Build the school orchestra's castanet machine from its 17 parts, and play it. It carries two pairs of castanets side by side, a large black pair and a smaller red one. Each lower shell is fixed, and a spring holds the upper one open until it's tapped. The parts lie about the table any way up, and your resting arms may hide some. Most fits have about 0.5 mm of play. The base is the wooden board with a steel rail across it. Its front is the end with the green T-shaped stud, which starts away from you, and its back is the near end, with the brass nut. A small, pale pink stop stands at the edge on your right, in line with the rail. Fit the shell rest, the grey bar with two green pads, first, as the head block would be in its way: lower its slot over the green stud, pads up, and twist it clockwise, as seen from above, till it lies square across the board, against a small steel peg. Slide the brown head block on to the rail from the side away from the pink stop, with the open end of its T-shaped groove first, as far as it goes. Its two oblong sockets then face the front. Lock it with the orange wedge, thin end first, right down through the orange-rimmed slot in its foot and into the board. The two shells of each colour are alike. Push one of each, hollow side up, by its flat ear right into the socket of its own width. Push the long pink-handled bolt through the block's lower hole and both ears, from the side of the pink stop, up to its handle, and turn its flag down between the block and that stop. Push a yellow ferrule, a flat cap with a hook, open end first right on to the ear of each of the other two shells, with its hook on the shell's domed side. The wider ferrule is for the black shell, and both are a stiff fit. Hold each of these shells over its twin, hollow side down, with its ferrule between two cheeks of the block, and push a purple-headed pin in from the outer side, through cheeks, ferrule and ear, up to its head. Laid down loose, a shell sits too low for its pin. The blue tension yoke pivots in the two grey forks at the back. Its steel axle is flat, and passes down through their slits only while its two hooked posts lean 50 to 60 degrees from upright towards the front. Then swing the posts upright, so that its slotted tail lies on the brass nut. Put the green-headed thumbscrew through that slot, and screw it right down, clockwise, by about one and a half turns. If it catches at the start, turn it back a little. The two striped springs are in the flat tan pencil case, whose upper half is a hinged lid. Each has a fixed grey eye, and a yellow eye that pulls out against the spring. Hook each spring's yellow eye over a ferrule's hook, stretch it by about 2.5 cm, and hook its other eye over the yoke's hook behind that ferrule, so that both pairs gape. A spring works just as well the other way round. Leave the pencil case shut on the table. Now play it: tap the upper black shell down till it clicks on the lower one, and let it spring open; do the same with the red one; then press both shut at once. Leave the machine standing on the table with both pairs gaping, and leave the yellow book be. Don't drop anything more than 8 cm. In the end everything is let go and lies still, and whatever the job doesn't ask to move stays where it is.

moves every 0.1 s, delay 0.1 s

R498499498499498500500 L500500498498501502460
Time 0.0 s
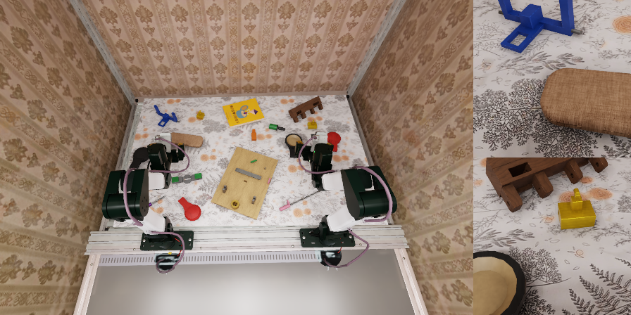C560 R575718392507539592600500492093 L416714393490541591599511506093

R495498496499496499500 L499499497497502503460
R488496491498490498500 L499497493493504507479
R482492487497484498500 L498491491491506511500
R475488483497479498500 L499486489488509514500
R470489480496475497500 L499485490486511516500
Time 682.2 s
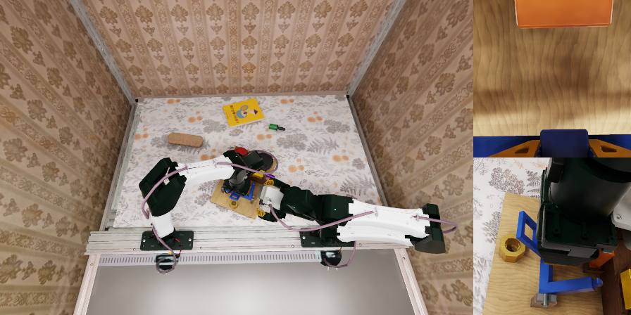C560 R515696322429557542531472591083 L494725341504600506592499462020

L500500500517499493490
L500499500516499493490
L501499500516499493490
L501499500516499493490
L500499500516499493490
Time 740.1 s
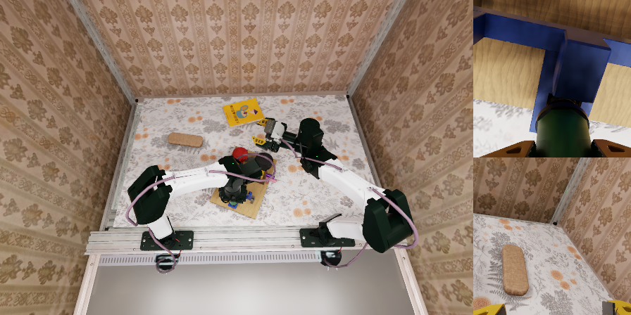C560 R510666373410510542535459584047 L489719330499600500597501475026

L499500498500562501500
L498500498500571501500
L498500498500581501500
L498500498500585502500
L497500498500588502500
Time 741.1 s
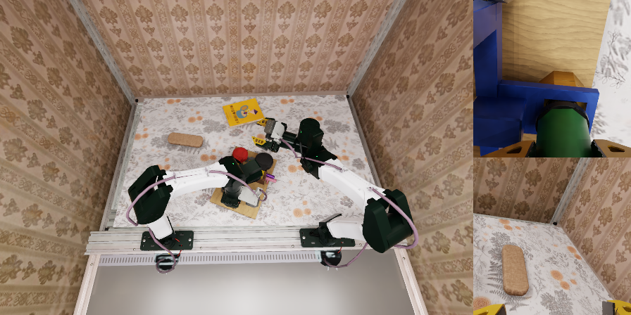C560 R510666373410510542535459584047 L492719328499600498468498405026

L497500500502580501500
L497500501502585501500
L498499501502578501500
L498499501502569501500
L499499501502547500500
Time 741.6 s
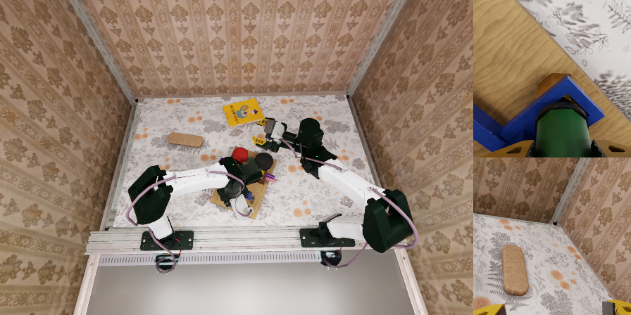C560 R510666373410510542535459584047 L491719326498600498407497462026

L499499502502530500500
L499499502503518500500
L499498502503511500500
L500498502503508500500
L499498503503506500500
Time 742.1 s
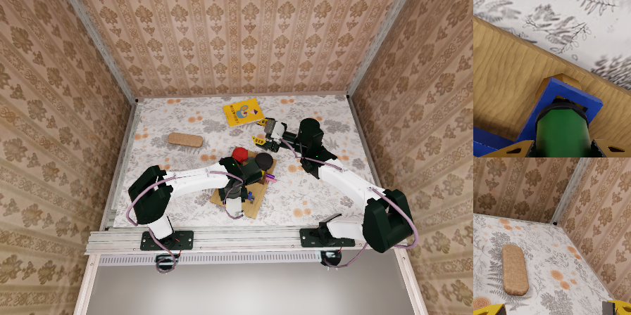C560 R510666373410510542535459584047 L491719325498600498401497490026

L499498503503506500500
L499498503503505500500
L499499502503505500500
L499498502503505500500
L499498503503505500500
L499498503503505500500
L499499503503504500500
L499499502503504500516
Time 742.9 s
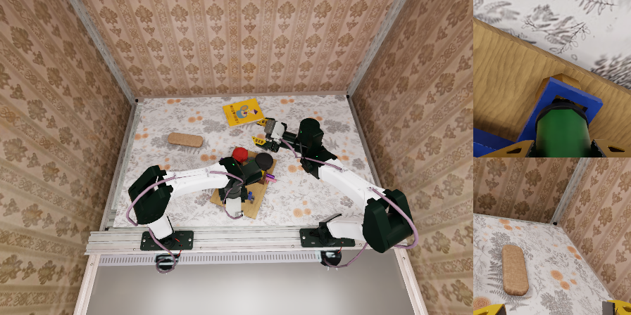C560 R510666373410510542535459584047 L491719325498600498400497491026

L499498503503504500516
L499498502502504499509
L500499502502504499500
L500498501502504499500
L500499501502504500500
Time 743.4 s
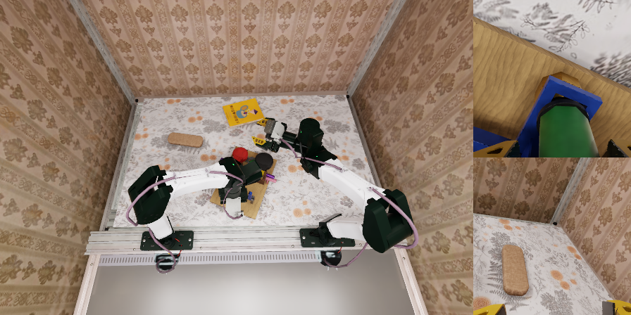C560 R510666373410510542535459584047 L491719325497600498400497492041

L500499502502504499500
L500498502502504499500
L500498502502481499500
L500498502502457499500
L500498502502437499500
L500498502503426499500
L500498502503420499500
L501498502502417499500
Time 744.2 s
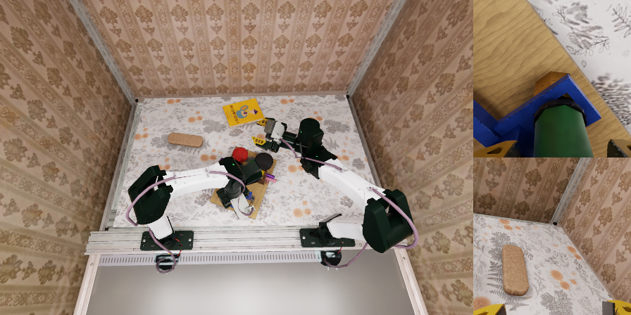C560 R510666373410510542535459584047 L491719326498600498420497440041

L501498502502416499500
L501498502502416499500
L501498502503416499500
L502498502503415499500
L502498503503415499500
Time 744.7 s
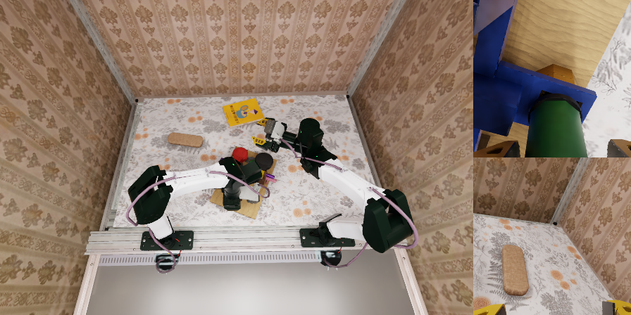C560 R510666373410510542535459584047 L491719328498600497509498400041

L502498503503415499500
L503498503503415498500
L503498504503415498500
L503498504503415498500
L503498504503415498500
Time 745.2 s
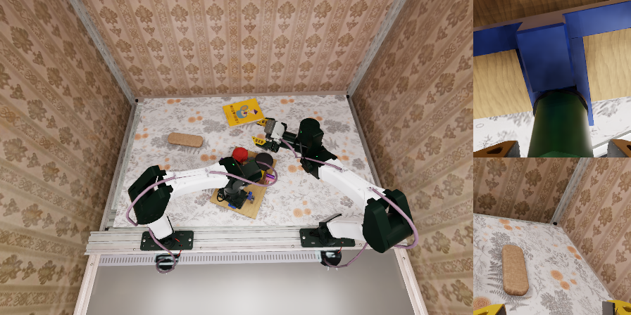C560 R510666373410510542535459584047 L489719328498600498590501456041

L503498504503415498500
L503498504503415498500
L502498504503424498500
L502498504503434498500
L502498504503456498500
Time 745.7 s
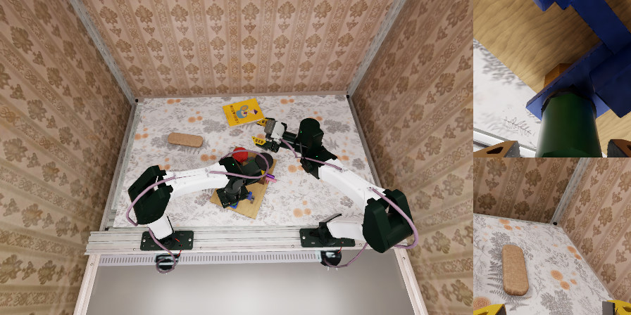C560 R510666373410510542535459584047 L487719328498600499587502550041

L502498504503474498500
L502498504503487498500
L502498504503493498500
L502498504503496498500
L502498504502498498500
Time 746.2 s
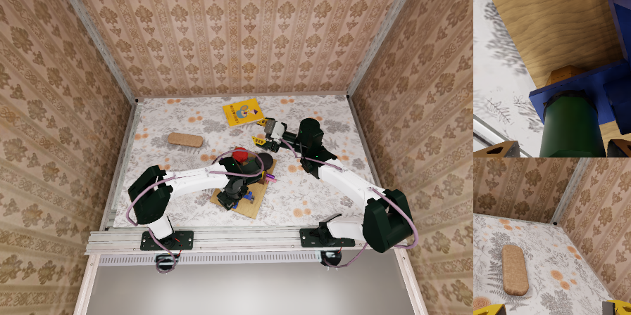C560 R510666373410510542535459584047 L487719327498600499569502573041

L502498504502499498500
L502498503
L502498503
L502498503
L502498503
L502498503
L502499503
L502500503
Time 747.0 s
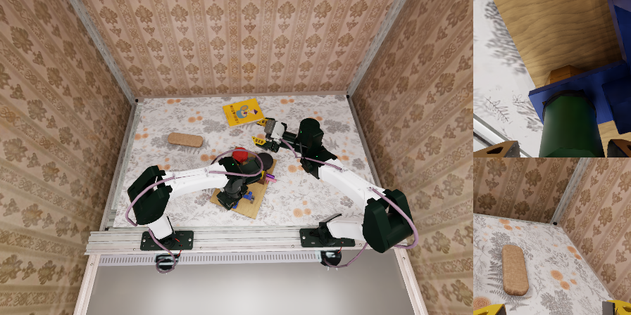C560 R510666373410510542535459584047 L487719327499600499568502574041

L502501503
L502501502
L502501502
L502501502
L502501502
L502501502502500500495
L501501502502500500495
L501501502502500500495
L500501502501500500495
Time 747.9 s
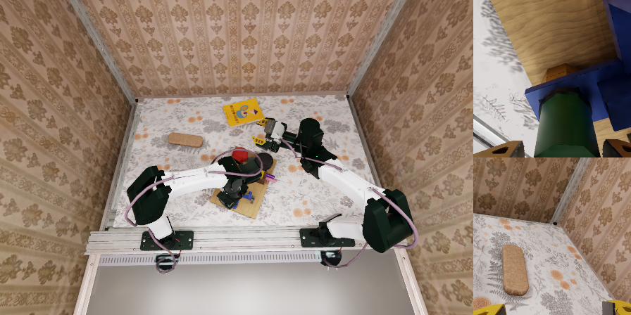C560 R510666373410510542535459584047 L488719328500600500567501574036

L500501501501501500495
L500501501501501501495
L500501501501501501495
L500501501501501501495
L500501501501501501495
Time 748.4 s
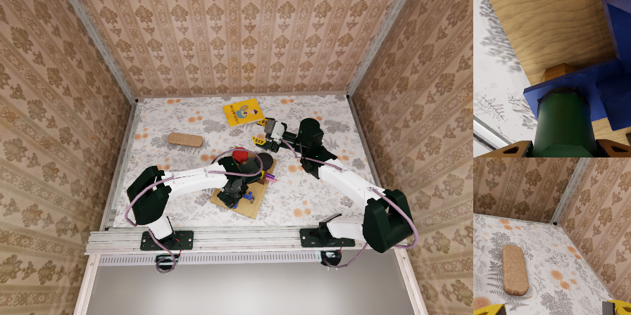C560 R510666373410510542535459584047 L488719328500600500567500574028

L500501501501501501495
L500501501501501501495
L500501502501500501495
L499502502501508501508
L499503502501516501500
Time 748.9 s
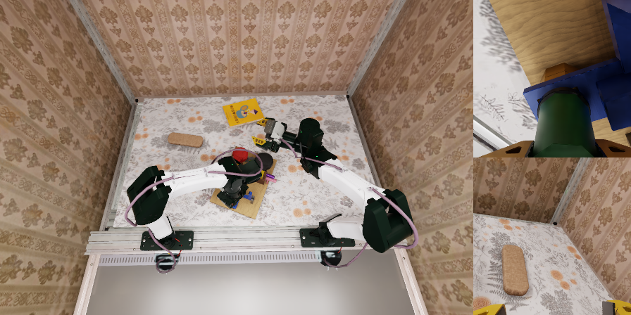C560 R510666373410510542535459584047 L488719328500600500567500574026

L499503502501539501500
L499503502501559501500
L500503502501573501500
L500503502501581501500
L500503502501585501500
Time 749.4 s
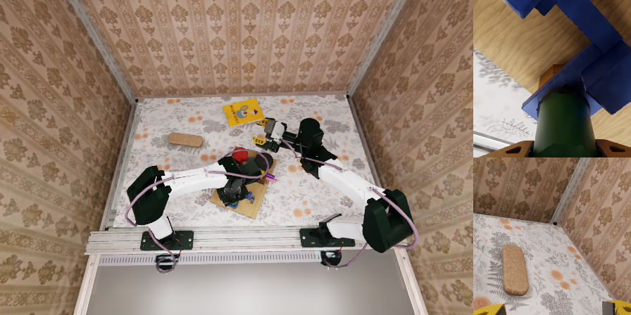C560 R510666373410510542535459584047 L488719328500600499595500531026

L500503502501587501500
L501504502501572501500
L501505502501557500500
L501504502501560500500
L501504503501569500500
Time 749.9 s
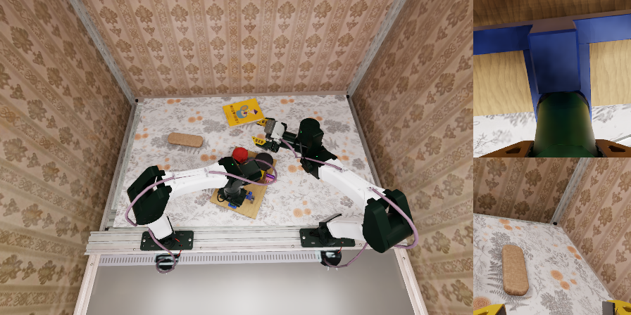C560 R510666373410510542535459584047 L489719329499600499586500448026

L501504502501579500500
L502504502500584500500
L502504502500586500500
L502503501500587500500
L503503501500572500500
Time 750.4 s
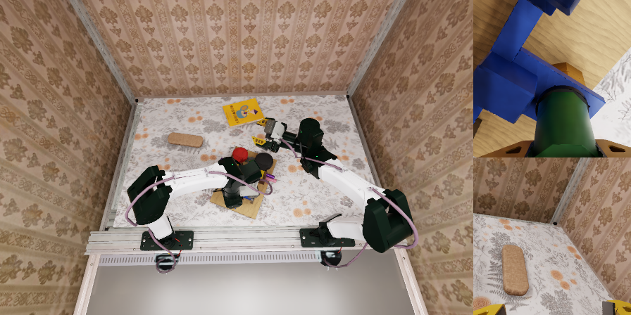C560 R510666373410510542535459584047 L490719329498600499512499401026

L503504500500557500500
L502503500499551500500
L502503500499550500500
L502503500499538500500
L502503499499525499500
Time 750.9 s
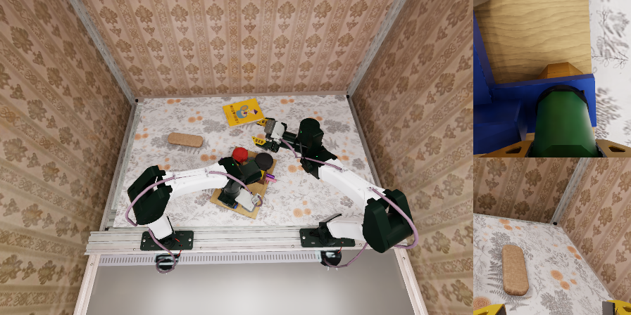C560 R510666373410510542535459584047 L491720328497600500448499414026

L502503498499515499500
L502503498499509499500
L502503498499507499500
L502503499499506499500
L502503499499505499500
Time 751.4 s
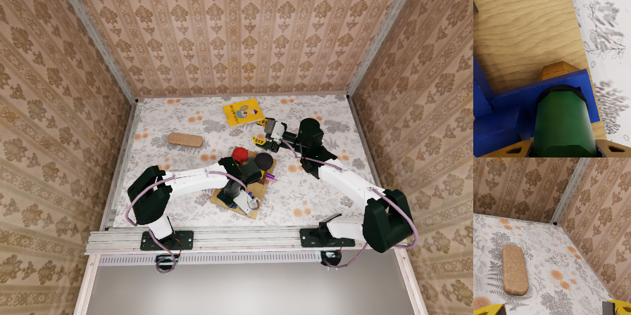C560 R510666373410510542535459584047 L491720328497600501438499422026

L502503498499505499500
L502503498499505499500
L502503498499505499500
L502503499499505499500
L502503499499505499500
L502503499499504499500
L502503498499504499516
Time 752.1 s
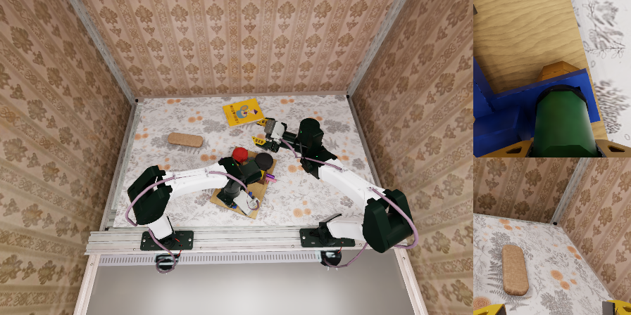C560 R510666373410510542535459584047 L491720328497600501437499423026

L502503498499504499516
L501503498499502499509
L500503498
L500503497
L499503497
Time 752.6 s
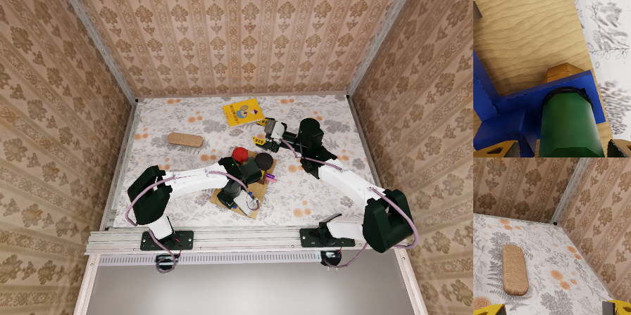C560 R510666373410510542535459584047 L491720328498600501435500424041

L500502496
L500501495498502500500
L500501495498478500500
L500501495498455499500
L500501495498434499500
L500501495499424499500
L500501495499418499500
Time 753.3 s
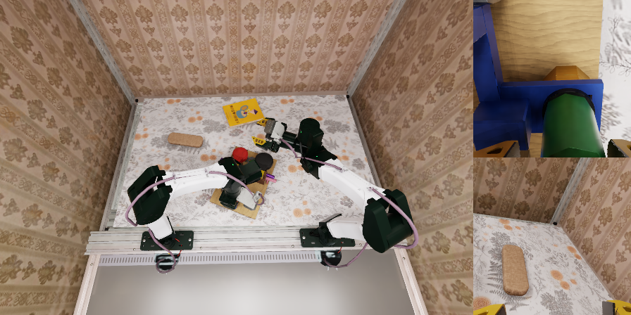C560 R510666373410510542535459584047 L491720329498600501468500405041

L500501495499415499500
L500501496499414498500
L500501496499414498500
L500501496499413498500
L500501496498413498500
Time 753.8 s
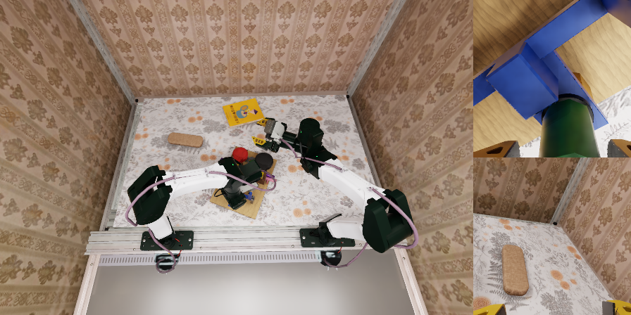C560 R510666373410510542535459584047 L490720330499600501562501421041

L500501496498419499500
L500501496498425499500
L500501496498447499500
L500501496498466500500
L499501496498482500500
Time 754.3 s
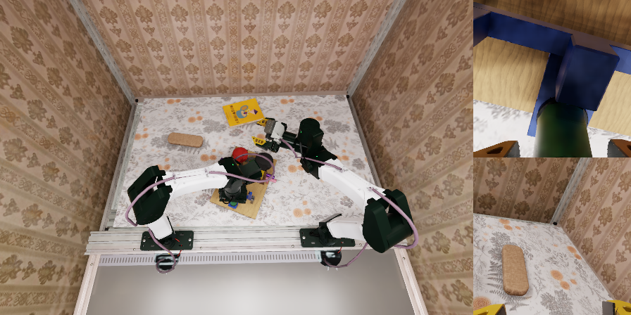C560 R510666373410510542535459584047 L489719330500600502600500493041

L500501496498489500500
L500501496498494500500
L499501496498495500500
L499501496498497500500
L499501496498497500500
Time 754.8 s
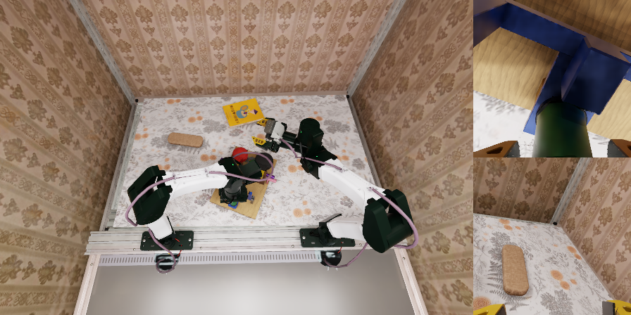C560 R510666373410510542535459584047 L489719330500600502600500504041

L499501496498497500500
L500501496498497500500
L499501496498497500500
L499501496498498500500
L499501496
L499501496
L500501496
L500501496
L499501496
L499501496
L499501496
L500501496
L499501496
L499501496
L499501496
L499501496498499500495
L499501496498499500495
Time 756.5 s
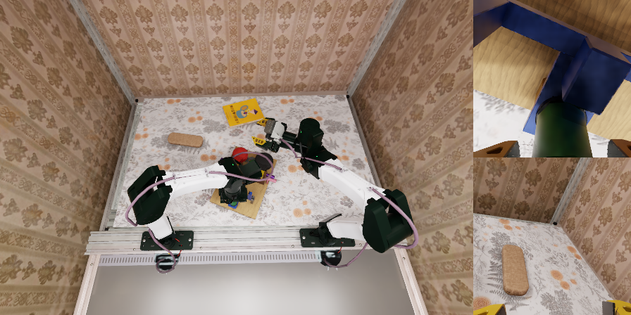C560 R510666373410510542535459584047 L489719330500600502600500505040

L499501496498499500495
L499501497498499500495
L499501497499499501495
L499501498499500501495
L499501498499500501495
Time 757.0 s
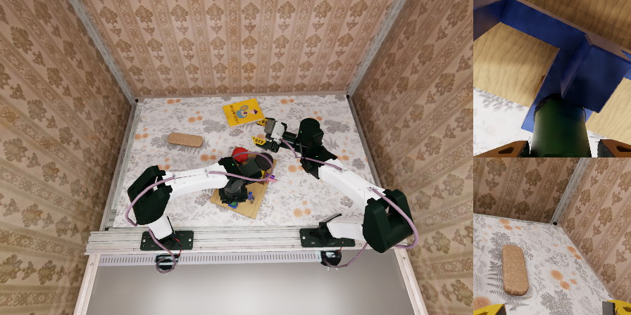C560 R510666373410510542535459584047 L489720330500600501600500506031

L499501498499500501495
L499501498499500501495
L500501498499500500495
L500501499499500500495
L500501498499500500495
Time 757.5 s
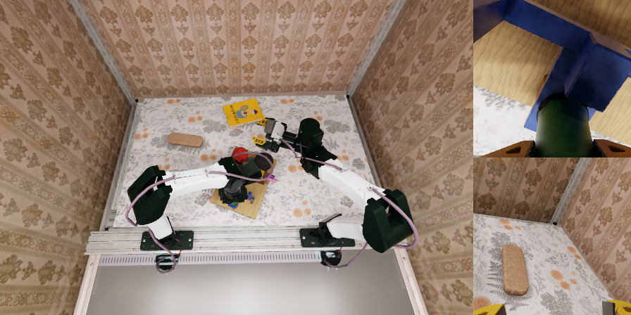C560 R510666373410510542535459584047 L488720330500600501600500506026

L500502499500508500508
L500503499500516500500
L500503499499539501500
L500503498499561501500
L500503498499578501500
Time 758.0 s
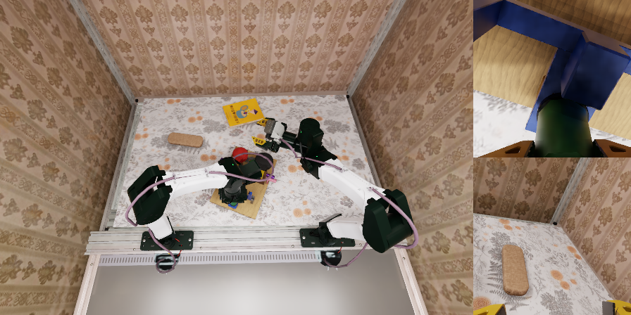C560 R510666373410510542535459584047 L489720330500600501600500493027

L500503498499588502500
L500503498499592502508
L500503498499594502500
L499503498500579502508
L499503499500564502500
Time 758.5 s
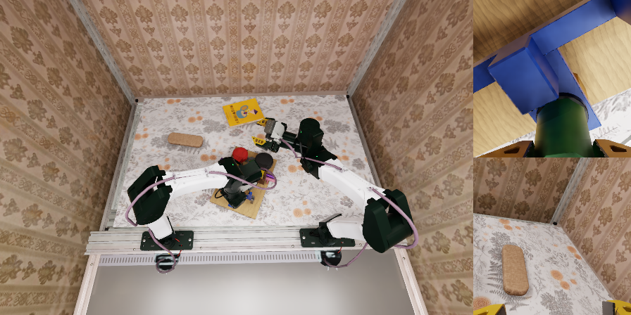C560 R510666373410510542535459584047 L491720329500600500557500418028

L499503499500545502500
L499503499500531501500
L499503499500520501500
L499503499500514501500
L499503499500510501500
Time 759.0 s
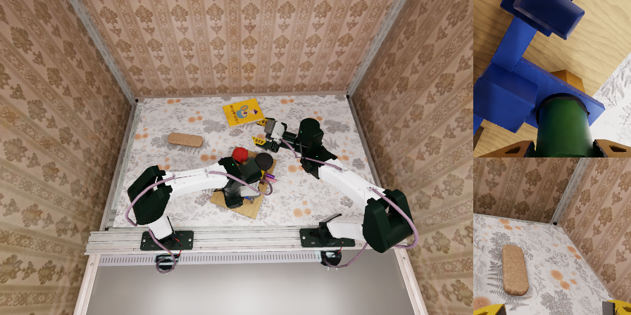C560 R510666373410510542535459584047 L491720329500600499519499402027

L499503499500508501500
L499503499500507501500
L499503499500506501500
L499503499501506501500
L499503500501505501500
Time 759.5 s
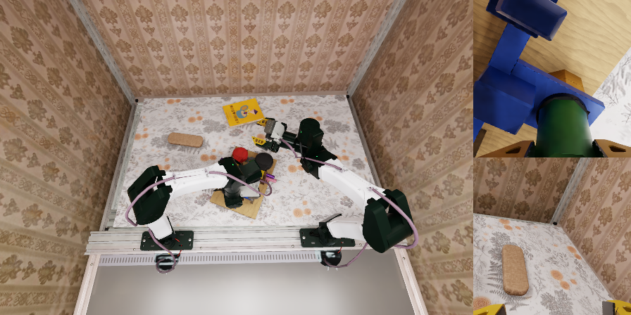C560 R510666373410510542535459584047 L491720329500600499515499401027

L499503500500505501500
L499503499500505501500
L499503499500505501500
L499503499500505501500
L499503499500505501500
L499501500500502501500
L500499501500499500500
L500499501500500500526
L500499501500500500526
L500499501500500500514
hold
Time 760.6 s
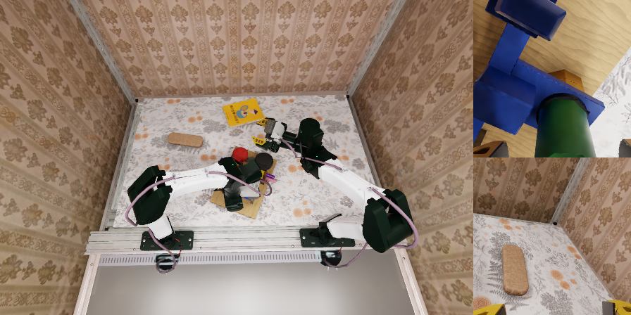C560 R510666373410510542535459584047 L491720329500600499515499401052

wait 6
R499504504498499500500 L500497500
R498507509497497500500 L500495500
R495517519493495500500 L501487500
R491521526490492501500 L501478500
R491510520493492502500 L501479501
R490507519494491504500 L498477501501499499500
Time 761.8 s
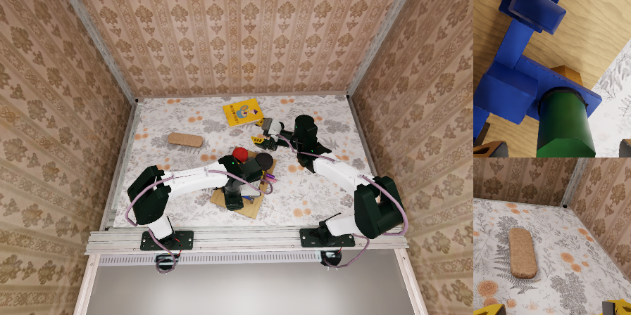C560 R509675379410518539532467589047 L492716329500600499515499401052

R489506520494489504500 L495476502500497500500
R489509523493489504500 L495475503500496500500
R489516525491489504500 L492477508501492500532
R489517524489489504500 L488481512501487501532
R489514523490489504500 L486485513501486501515
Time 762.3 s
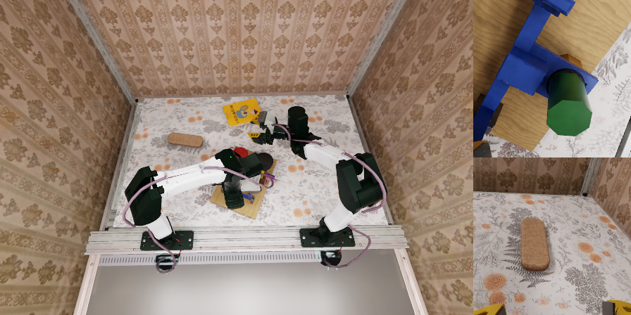C560 R505684389407521529525480595047 L491709330500600500519500402075

R489516524489489505500 L485487517502482501500
R489520523487488505500 L483489520502479501500
R492516515489490504500 L487491517503483501500
R494513510491492503500 L486492519504481500500
R496508505492493502500 L484492522504479501500
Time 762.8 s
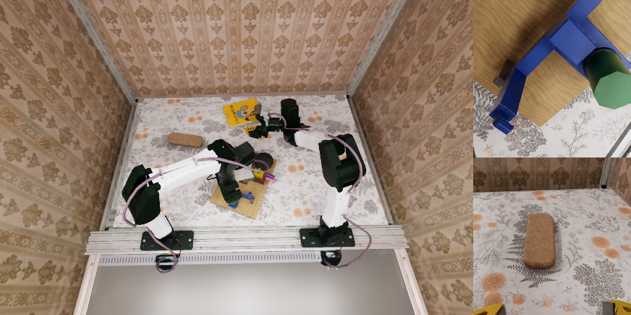C560 R501693400404520518517492598047 L486706337499600499539500408083

R496504504494494502500 L481492527505475501500
R498505501494495501500 L479492530505472501500
R500506498494496501500 L480493529505472502500
R500505498495497501500 L480494529505473502500
R500505499495497500500 L480496529505473502500
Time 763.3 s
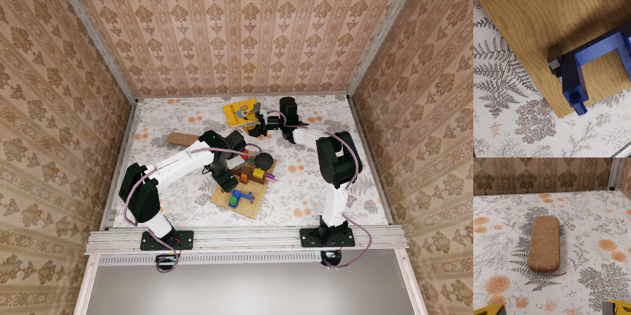C560 R500693401403519514513494599047 L479704346499600501566502425083

R500505499495498500500 L479498529505473503500
R500505499495498500500 L479500529504472503500
R500505499496498500500 L480501530504472503500
R500505499496498500500 L480503531503472504500
R500505499496498500500 L480505530503472505500
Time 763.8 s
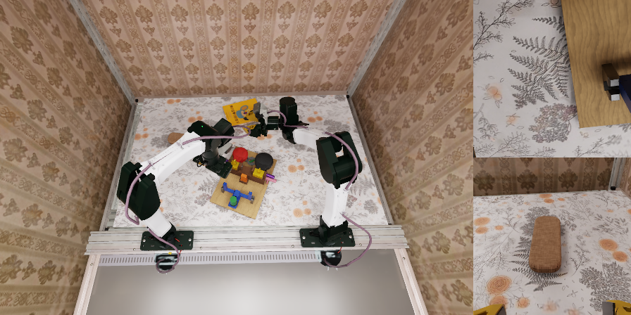C560 R500693401403519514513495599047 L471702356498600505587504452083

R500505499496498500500 L479505530503472504500
R500505499496498500500 L479505529503472504500
R500505500496498500500 L478505530503472504500
R500503500497498500500 L479506531504472504500
L478507530503472505500
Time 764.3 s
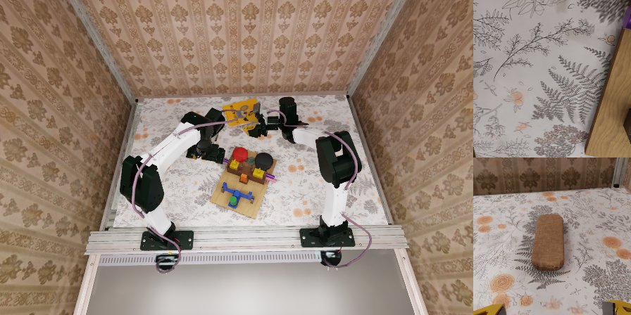C560 R500694401403520512512497599047 L463702367496600507599505484083

L478507530503472505500
L478507531504472505500
L477508530504471504500
L477508529503471504500
L477509530503471504500
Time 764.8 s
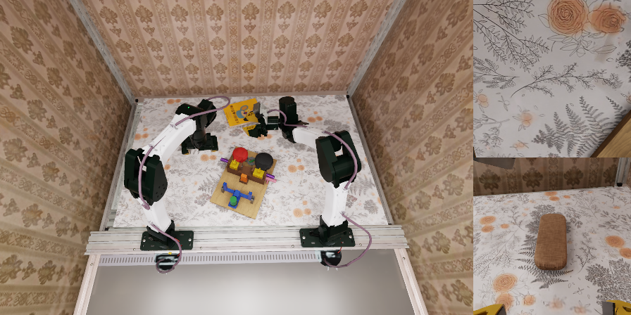C560 R500694401403520511511498599047 L455702377492599508598506519083

L477509530503472505500
L476510528503472505500
L475511528503471505500
L475511528503471505500
L475512528503471505500
